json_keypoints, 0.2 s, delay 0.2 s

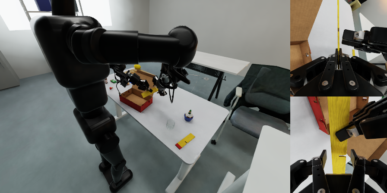R 405 -127 172, 34 62 -71, 3 75 66, 53. L 368 -104 161, 48 -69 -55, -12 -67 74, 4. Camera -128 -590 602, 55 60 -58, 74 -67 1
{"right": {"points": [364.2, -200.9, 256.7, 403.7, -153.9, 147.4, 405.8, -99.5, 195.8]}, "left": {"points": [311.2, -21.4, 226.3, 366.9, -112.2, 169.7, 369.8, -96.0, 151.8]}}

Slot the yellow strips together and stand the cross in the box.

{"right": {"points": [345.6, -238.9, 285.4, 382.0, -204.0, 170.4, 385.6, -143.8, 213.8]}, "left": {"points": [311.3, -21.2, 226.2, 367.1, -110.7, 168.1, 369.5, -97.4, 153.3]}}
